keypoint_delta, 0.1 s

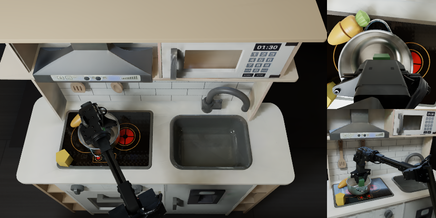R -187 782 376, -1 98 20, 100 -1 9, 26. Camera 842, -1 87 49, 100 1 0

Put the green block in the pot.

R488516498510501498489501499
